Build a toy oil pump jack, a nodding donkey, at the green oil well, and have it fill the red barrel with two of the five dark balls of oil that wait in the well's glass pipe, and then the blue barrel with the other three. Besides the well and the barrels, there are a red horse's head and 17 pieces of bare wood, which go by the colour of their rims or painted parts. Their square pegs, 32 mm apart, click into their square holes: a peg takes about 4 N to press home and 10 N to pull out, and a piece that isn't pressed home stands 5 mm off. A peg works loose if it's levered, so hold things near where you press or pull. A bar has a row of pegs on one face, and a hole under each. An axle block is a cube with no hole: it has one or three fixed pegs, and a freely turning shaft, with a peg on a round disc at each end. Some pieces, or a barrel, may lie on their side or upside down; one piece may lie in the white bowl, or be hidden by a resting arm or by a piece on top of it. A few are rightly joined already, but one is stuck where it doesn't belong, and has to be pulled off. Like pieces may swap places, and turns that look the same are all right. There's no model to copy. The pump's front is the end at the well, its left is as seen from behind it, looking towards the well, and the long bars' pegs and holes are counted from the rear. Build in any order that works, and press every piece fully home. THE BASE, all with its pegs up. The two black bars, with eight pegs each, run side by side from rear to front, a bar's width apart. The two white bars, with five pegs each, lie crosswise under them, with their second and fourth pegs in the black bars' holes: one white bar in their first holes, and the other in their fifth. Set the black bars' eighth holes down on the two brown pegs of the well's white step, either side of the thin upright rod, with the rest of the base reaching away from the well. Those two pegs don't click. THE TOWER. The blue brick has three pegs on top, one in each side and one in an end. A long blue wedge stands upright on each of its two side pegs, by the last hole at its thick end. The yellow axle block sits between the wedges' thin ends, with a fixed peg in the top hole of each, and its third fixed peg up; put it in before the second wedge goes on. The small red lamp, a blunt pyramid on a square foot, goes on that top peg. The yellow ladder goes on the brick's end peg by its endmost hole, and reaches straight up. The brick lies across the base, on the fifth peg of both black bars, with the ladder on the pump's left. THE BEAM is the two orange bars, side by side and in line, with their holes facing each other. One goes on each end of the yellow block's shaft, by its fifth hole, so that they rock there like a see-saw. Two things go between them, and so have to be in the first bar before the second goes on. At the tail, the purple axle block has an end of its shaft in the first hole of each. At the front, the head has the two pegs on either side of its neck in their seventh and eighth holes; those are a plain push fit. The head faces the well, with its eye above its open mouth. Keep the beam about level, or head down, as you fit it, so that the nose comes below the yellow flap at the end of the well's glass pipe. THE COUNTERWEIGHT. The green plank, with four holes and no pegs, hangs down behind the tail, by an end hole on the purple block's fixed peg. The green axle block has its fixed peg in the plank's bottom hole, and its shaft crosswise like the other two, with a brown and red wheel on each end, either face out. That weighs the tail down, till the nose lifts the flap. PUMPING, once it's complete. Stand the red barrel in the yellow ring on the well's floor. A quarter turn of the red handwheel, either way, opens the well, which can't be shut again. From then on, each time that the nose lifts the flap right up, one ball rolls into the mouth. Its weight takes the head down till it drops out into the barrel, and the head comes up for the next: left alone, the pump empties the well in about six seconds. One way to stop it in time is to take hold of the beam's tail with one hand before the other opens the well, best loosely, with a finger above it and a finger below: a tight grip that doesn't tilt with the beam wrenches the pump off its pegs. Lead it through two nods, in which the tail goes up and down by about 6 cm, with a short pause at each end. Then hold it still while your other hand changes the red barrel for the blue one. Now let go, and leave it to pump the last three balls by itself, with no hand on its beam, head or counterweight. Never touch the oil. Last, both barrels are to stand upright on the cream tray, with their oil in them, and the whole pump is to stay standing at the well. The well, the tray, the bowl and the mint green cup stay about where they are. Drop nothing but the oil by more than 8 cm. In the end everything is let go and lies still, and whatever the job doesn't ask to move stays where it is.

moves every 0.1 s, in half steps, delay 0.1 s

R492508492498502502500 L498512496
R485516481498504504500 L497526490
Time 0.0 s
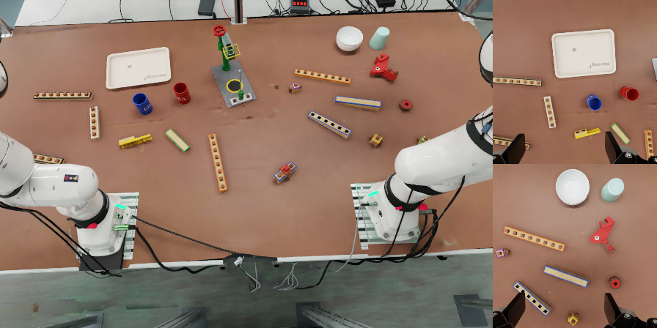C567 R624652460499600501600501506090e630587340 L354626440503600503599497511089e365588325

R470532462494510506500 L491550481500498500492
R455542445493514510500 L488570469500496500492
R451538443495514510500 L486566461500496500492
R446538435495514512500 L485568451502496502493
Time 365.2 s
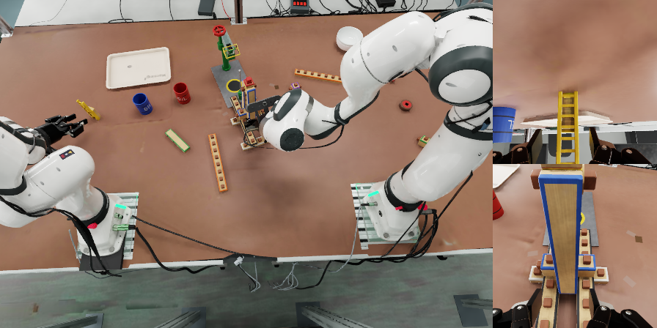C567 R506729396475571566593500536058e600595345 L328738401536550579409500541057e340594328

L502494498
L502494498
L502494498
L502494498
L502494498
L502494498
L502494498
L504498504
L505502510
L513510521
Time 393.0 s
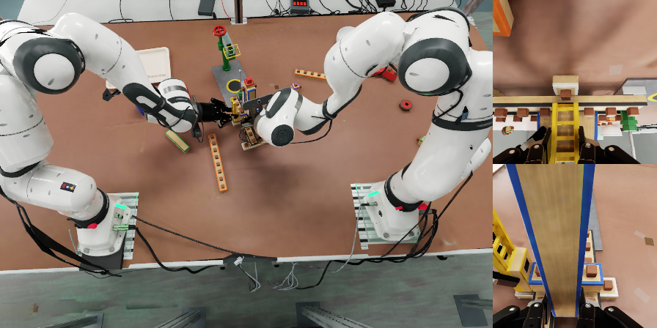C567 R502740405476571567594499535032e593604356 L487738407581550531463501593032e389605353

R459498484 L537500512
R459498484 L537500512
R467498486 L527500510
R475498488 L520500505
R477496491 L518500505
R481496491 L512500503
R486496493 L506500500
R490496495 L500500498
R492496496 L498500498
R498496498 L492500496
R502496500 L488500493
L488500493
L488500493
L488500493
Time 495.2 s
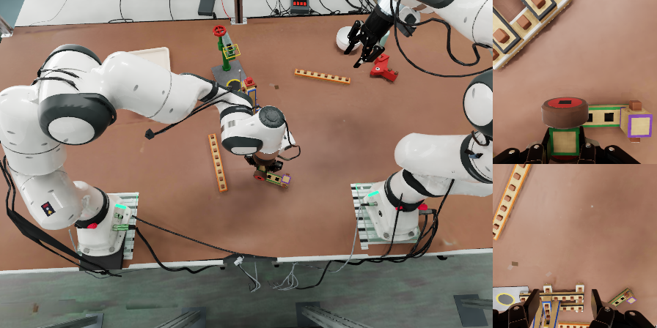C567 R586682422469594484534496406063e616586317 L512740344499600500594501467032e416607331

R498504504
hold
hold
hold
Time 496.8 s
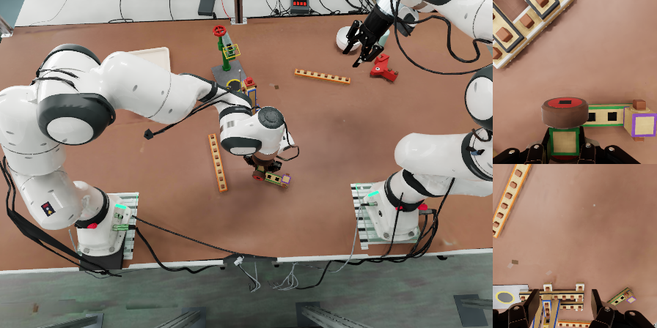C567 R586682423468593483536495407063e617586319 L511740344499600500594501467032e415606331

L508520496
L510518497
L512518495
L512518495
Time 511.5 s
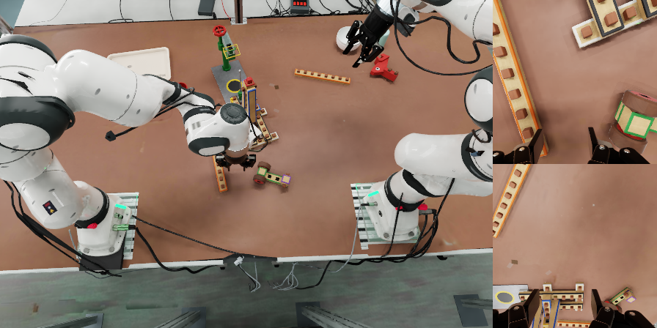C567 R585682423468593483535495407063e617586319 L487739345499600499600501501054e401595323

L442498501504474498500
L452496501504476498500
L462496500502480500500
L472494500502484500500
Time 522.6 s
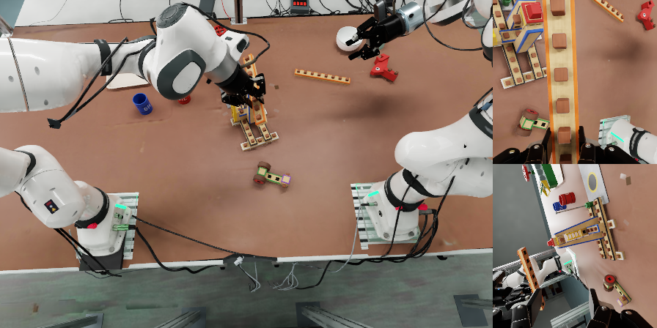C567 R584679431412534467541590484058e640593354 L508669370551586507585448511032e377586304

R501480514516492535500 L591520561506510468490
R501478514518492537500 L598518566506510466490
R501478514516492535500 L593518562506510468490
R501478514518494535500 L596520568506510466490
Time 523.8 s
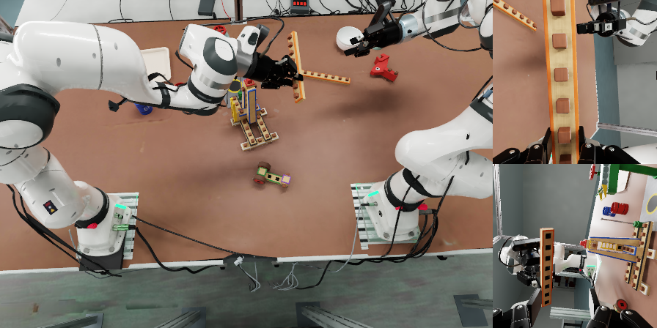C567 R584678434406506467501599514058e648601365 L540668390588547507548412495032e398594323

R500476506503498514500 L592526577510502469490
R500476506501498512500 L595528582510502467490
R500478504499498510500 L586528579510500467490
R502478504500498508500 L587536585510498469490
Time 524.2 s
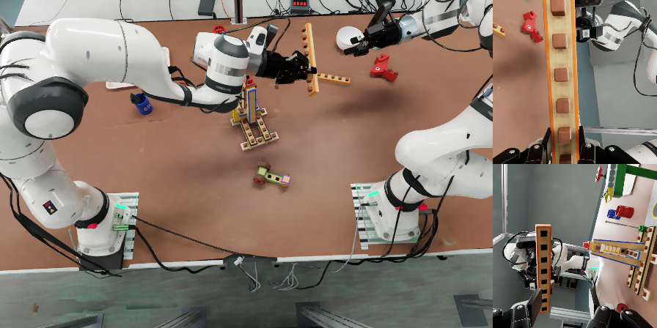C567 R584678435406503467498599517058e649602366 L551667396594532507533406489032e405600331

R502484504500498506500 L587544589510498469490
R502490504 L585546589510496471490
R500496502 L579552587508496474490
L567552580507494480490
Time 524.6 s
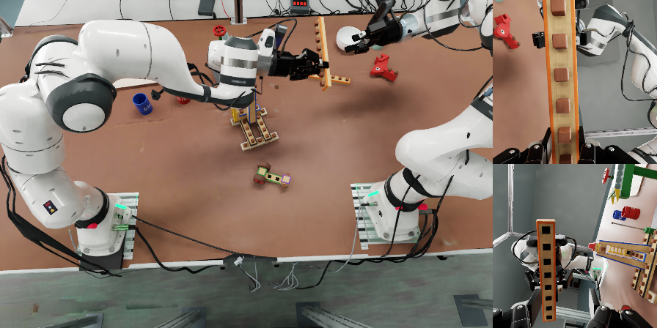C567 R585675435406501466494598517058e650602367 L562669403598518506519403485032e413608338

L558550573505494482490
L546544565505494486490
L539540558503494488490
L531536552503492490490
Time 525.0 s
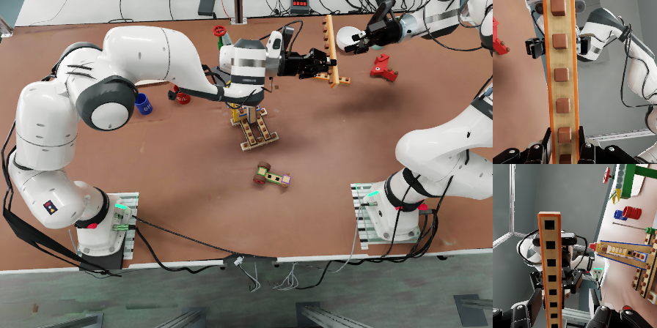C567 R584676435406500466494598517058e650603367 L569672409599511506512402483032e419617344

L527536548503492490490
L524538543503492490490
L522540543502494492490
L522542543502494492490
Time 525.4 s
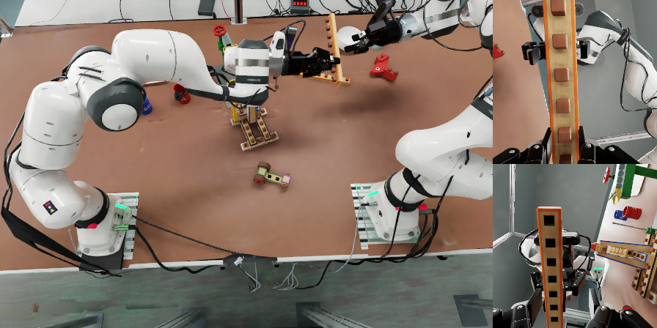C567 R584676435406500466494598517058e650603367 L572673411599508506509402482032e421621345

L519540545502494492490
L516538541502494494490
L510538539502494496490
L506536534502494496490
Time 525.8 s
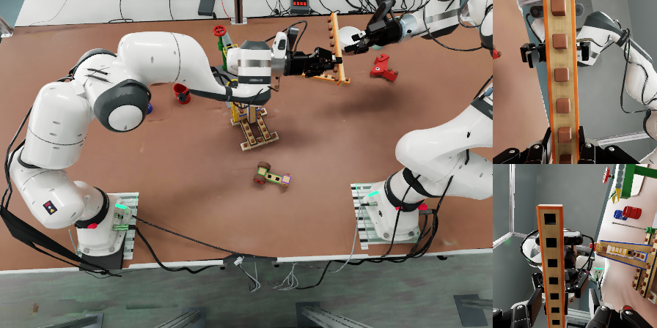C567 R584676435406500466494598517058e650603367 L574673412600506506507402482032e422624347

L504534532502494496490
L504534532502494496490
L502536532502494498490
L502534530500494498490
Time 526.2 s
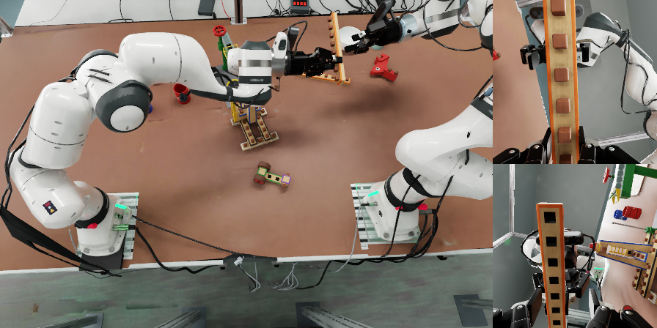C567 R584676435406500466494598517058e650603367 L575674413600506506507402481032e423625347

L503526522
L503514514
L502500506
L498492502
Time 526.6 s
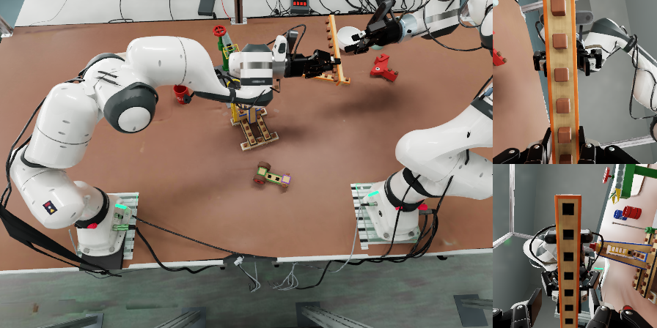C567 R584676435406500466494598517058e650603367 L575679417599505509507402481032e424629349

L496490498
L496494496
L494498494
L494498494
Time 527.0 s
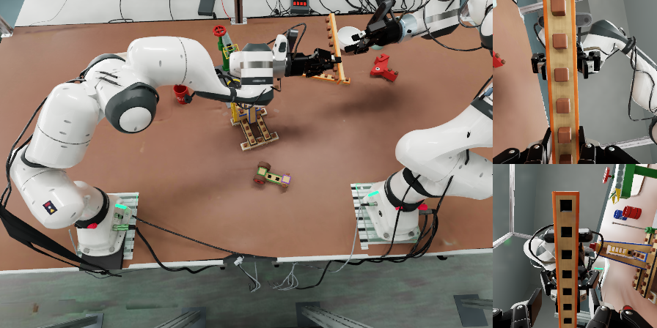C567 R584676435406500466494598517058e650603367 L576678417600504509506402481032e425629349

L494498494
L494500496
L494500496
L494500496
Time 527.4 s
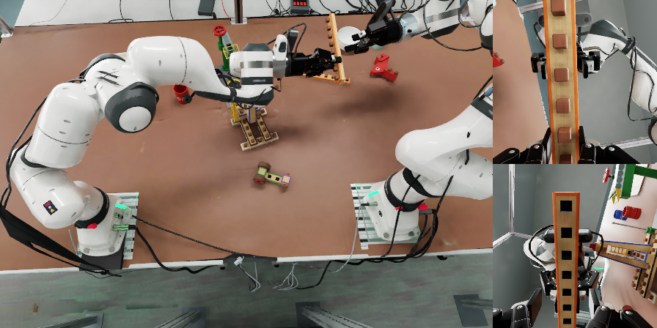C567 R584675435406500466494598517058e650603367 L576678417600504509506402481032e424629349

L494502496
L494500496
L496500496
hold
hold
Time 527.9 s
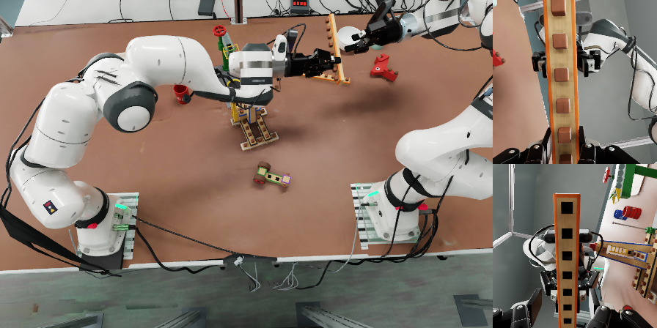C567 R584675435406500466494598517058e650602367 L575678417600505509506402481032e424628349

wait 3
R496502498
R488500493
R475500487
R463498482502502500500
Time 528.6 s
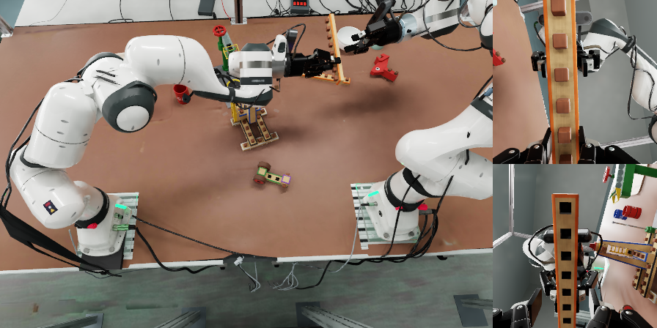C567 R584675435406500466494598516058e649602367 L575678416600505509506402481032e424628349

R455498481
R455498481
R459498484
R465498486
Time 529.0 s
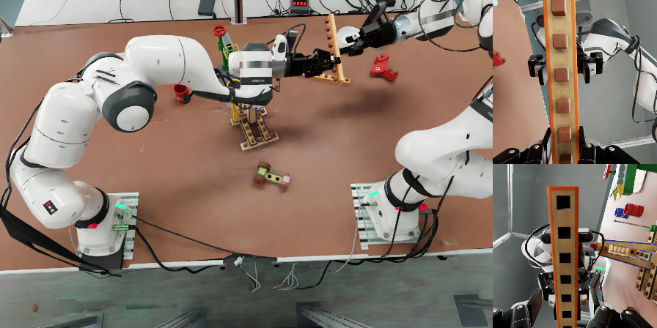C567 R578675433406500466495599515058e647601366 L575678416599505509507402481032e424628349

R473498490
R476500493504504502500
R478500495504504502500
R480500495504504502500
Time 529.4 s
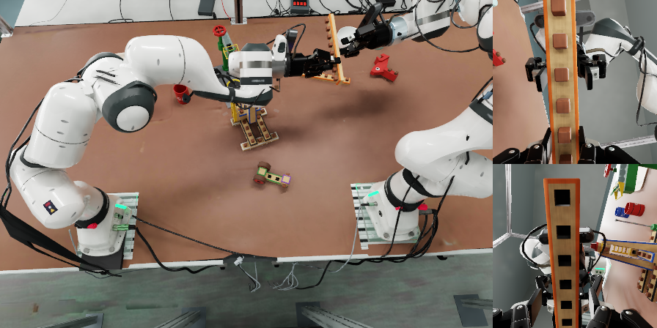C567 R575675431406500466495599515058e645600364 L575678416599505509507402481032e424628349

R478500495506502502500
R480498495506502502500
R482498497506502502500
R488498497506502502500
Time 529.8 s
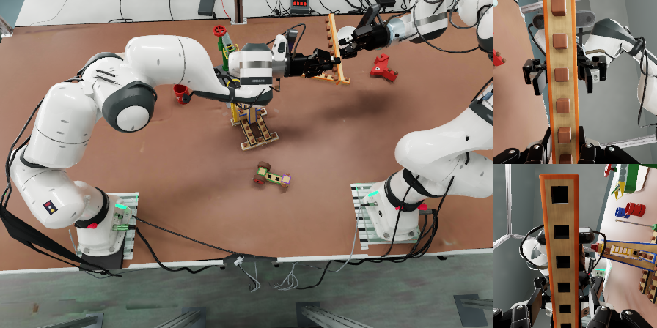C567 R573675430406500466495599515058e644599364 L575678416599505509507402481032e424628349

R492498500506502502500
R492498500506502502500
R494498500506502502500
R494498500
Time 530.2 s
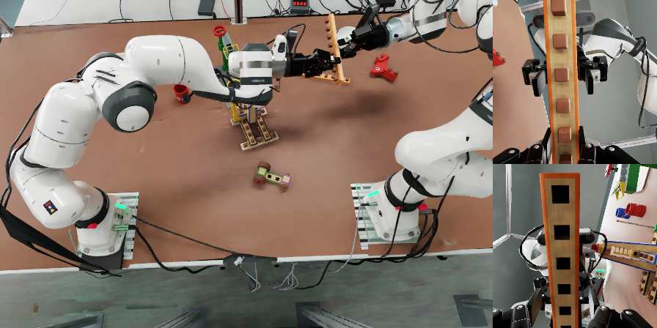C567 R572675430406500467495599516058e644599364 L575678416599505509507402481032e424628349

hold
hold
hold
R504498500
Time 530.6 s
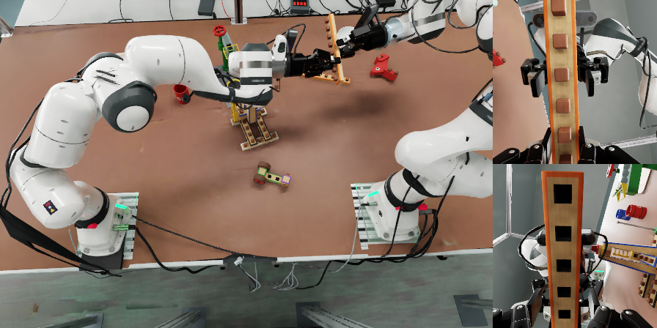C567 R571675430406500467494598517058e644599363 L575678416599505509507402481032e424628349

R504500502
hold
hold
hold
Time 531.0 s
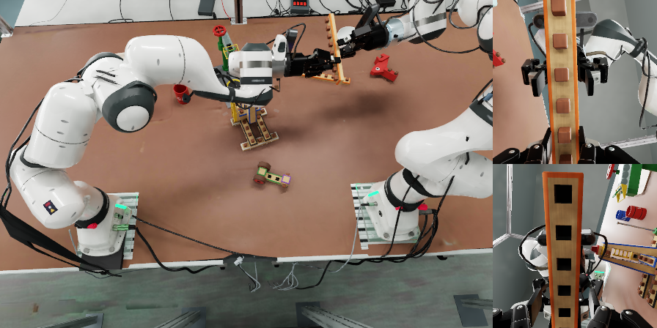C567 R571675430405500467494598517058e644599363 L575678416599505509507402481032e424628349

hold
R500500500500500500460
R500500500500500500460
R500500500500500500460
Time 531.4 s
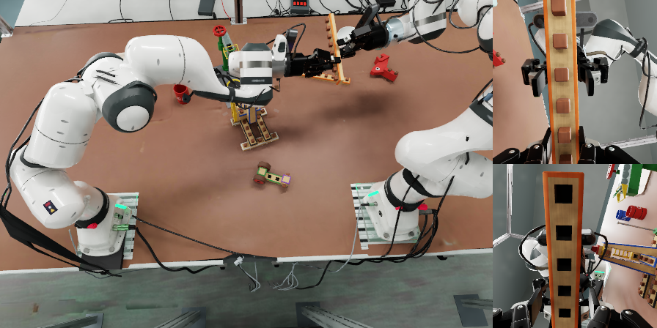C567 R571675430406500467494598517050e644598363 L575678416599505509507402481032e424628349

R500500500500500500460
R500500500500500500469
R500500500500500500469
R500500500500500500469
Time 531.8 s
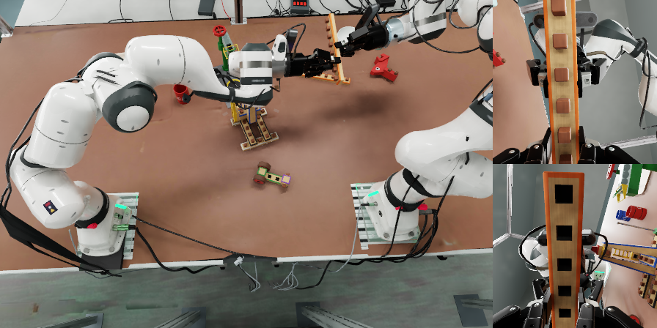C567 R571675430405500467494598518032e644598363 L575678416599505509507402481032e424628349

hold
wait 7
L500500500500500500526
L500500500500500500526
L500500500500500500526
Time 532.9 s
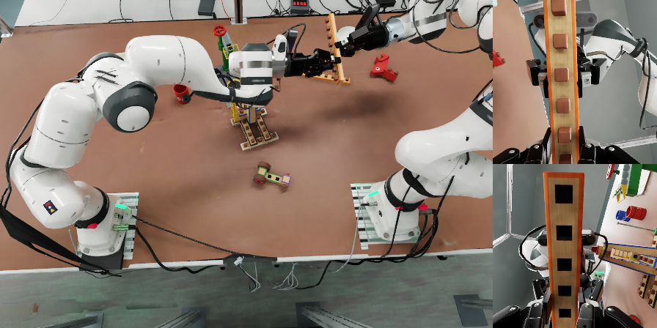C567 R571675430405500468494598518032e644598363 L575678417599505509506402481035e424628349

L500502500500500500518
L498502502500500500506
L496500502
L496500502
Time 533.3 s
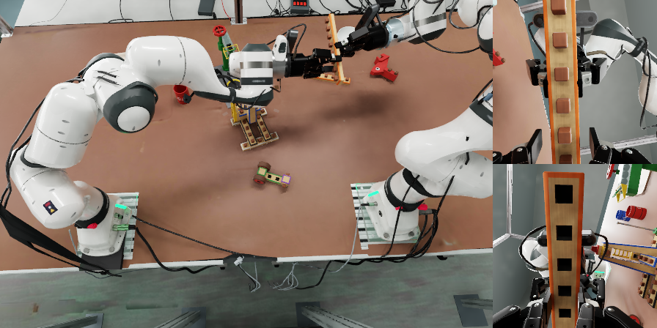C567 R571675430405500467494598517032e644598363 L575678416599505509506402481057e424629349

L496498502
L496498502
L496498502
L496498502
hold
L490498499
L482498497
R502506500498500496490 L464496494
R502512498496500492490 L445496489
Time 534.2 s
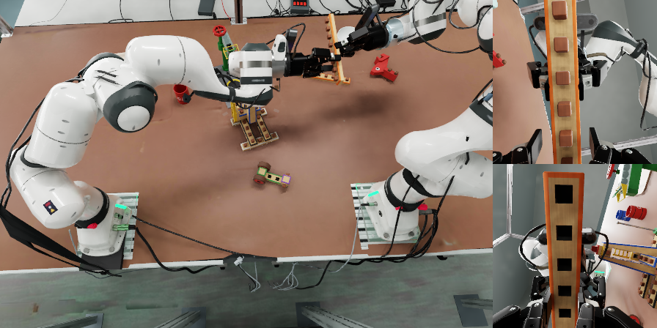C567 R571675430405500467494598517032e644598363 L575678418599505509507402481057e424628349

R504528494491498479490 L421492481
R507544490486498469490 L401486474498502502500
R509554484480498461490 L387482471498502508500
R511560479480496457490 L380478467497502512500
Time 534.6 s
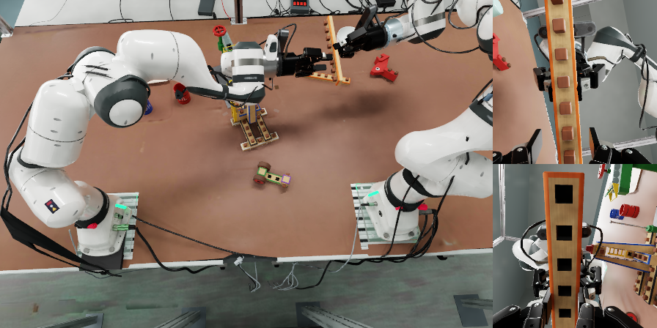C567 R571678431405505468500599514032e643598363 L567679419599505510507402481057e419623349

R513554477482496459490 L390478464497504514500
R513552477484498461490 L390480460497504516500
R515550477484500461490 L388486459497506520500
R517552477484500461490 L382492459497508524500
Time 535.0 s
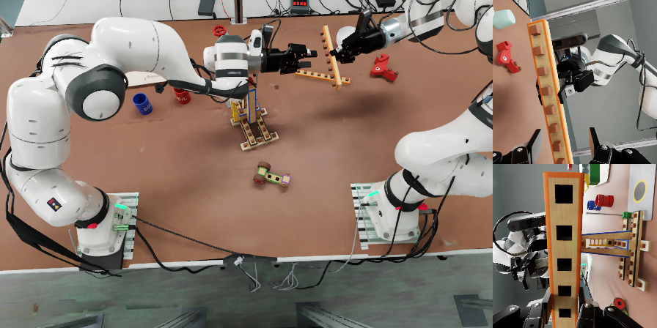C567 R571685429407518467517598506032e641597361 L554676419599510512512403481057e411612346

R517540479488498469490 L406496464495508520500
R517542479488500469490 L404496468493506520500
R517546481486500467490 L400496468493504522500
R519552479484502463490 L390496468492504526500
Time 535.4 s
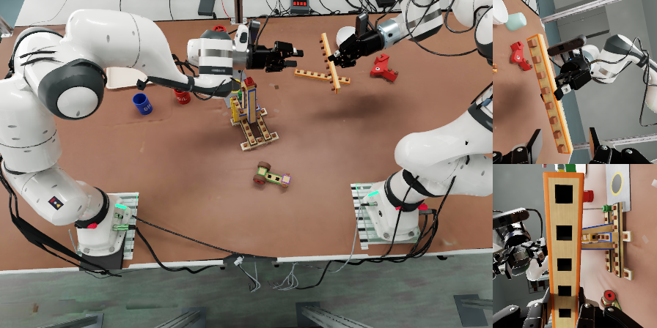C567 R571690428410528467529596500032e639595359 L542675418598517511519404481057e404605342

R517540481488500471490 L408496469493504520500
R517540481490502469490 L404492470493504520500
R519542481488502467490 L398494468495504522500
R521548479486504463490 L386496469492504526500
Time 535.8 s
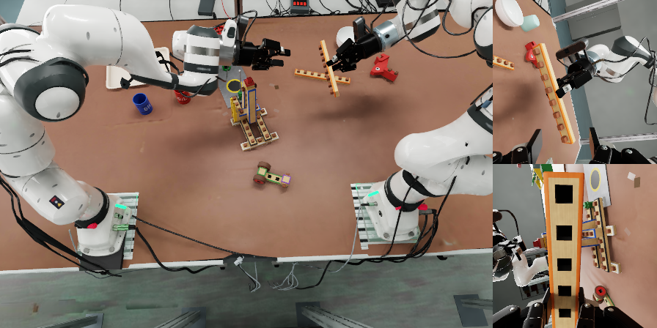C567 R571695427413536466541591494032e638594357 L531674418596525510527405481057e399599337

R519538481490502471490 L406496470493502520500
R519540481490502469490 L402492470493502522500
R521542481488504467490 L398494468495502522500
R521548481486506463490 L388494467492502526500
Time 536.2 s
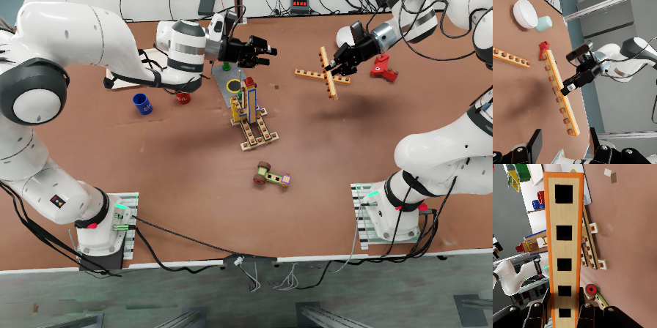C567 R572700425417545467551585489032e636593356 L519673418594533510535408482057e393595332

R519538483490504469490 L408496471493500520500
R519538481492504469490 L404494470493500520500
R521540481490506467490 L398496468493502522500
R523546481490508463490 L388496467492502526500
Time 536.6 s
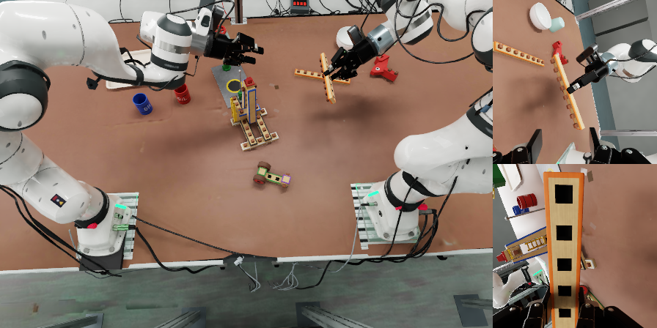C567 R572705424422553467561578483032e634593354 L508672418591541510542411482057e387591327

R521536483492504471490 L408496469493502520500
R519536481492506469490 L404494466493502518500
R521538483492508467490 L400498462491502519500
R521544483490510463490 L388500463491502523500
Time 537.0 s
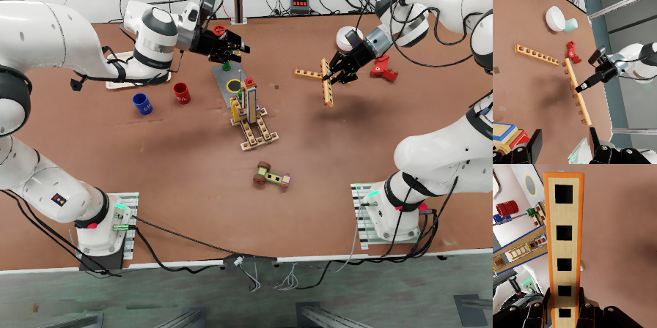C567 R573710423428561468569569477032e632592353 L496671418586549510550415483057e382589322

R519534483492506471490 L408498465491502518500
R519534483494506472490 L406500464491502518500
R519538483494508470490 L400506462491502519500
R521544483492510463490 L388510461491502523500
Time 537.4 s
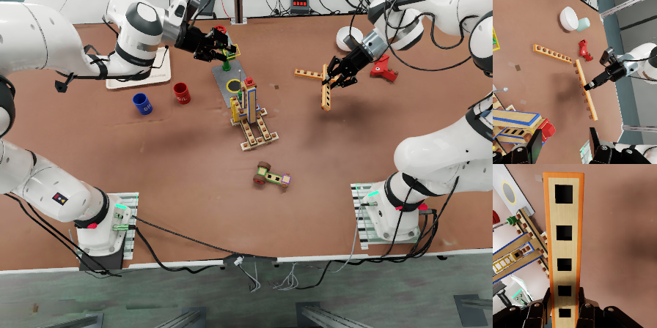C567 R573715421434568469575559471032e631591352 L485671418582556510557419483057e378587317

R517532483494508472490 L410508463491500518500
R515532485494508472490 L408508463491500518500
R517534485496510470490 L402514460491500519500
R521540485494512466490 L390518462491500523500
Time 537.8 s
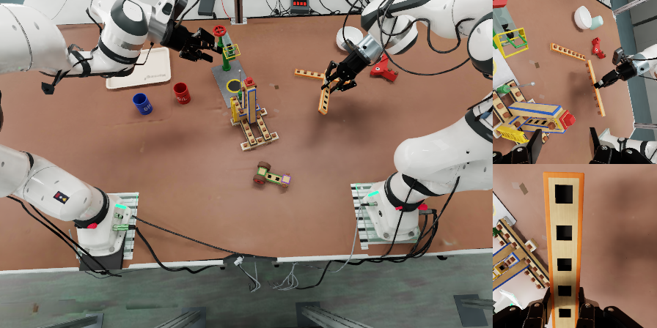C567 R574720420441575470580549465032e629591351 L473672418578562509563424484057e374586313

R517532485496508472490 L410512465491500519500
R515532485496508472490 L408512463491500519500
R517534485498510470490 L404514462491500521500
R517538485496512466490 L392518462491500523500
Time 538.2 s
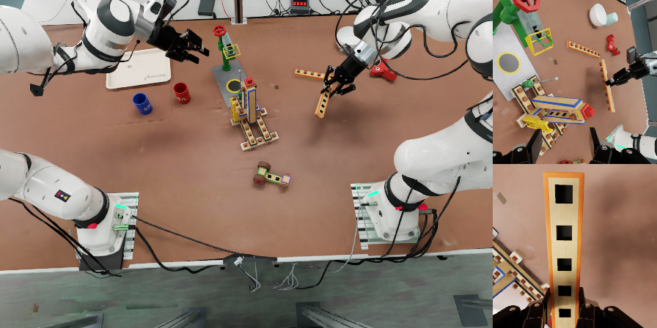C567 R575725419448581472583538459032e628591350 L461674418572569509569429484057e371586309

R515530487498508472490 L412514463491500518500
R513530487498510472490 L408512463491498518500
R515532489500512472490 L402514462493498522500
R517538487500514468490 L390518462493498524500
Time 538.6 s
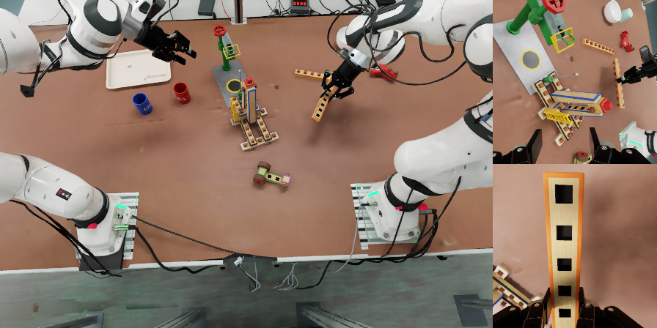C567 R576729418457586473584528453032e627591350 L450675418567574508574435485057e369586306

R515530489500510474490 L412512461491498519500
R513532487500510474490 L408512461491498519500e468502458
R513534489500512472490 L404514460491498521500e468502458
R515540491500514470490 L394516462491498523500
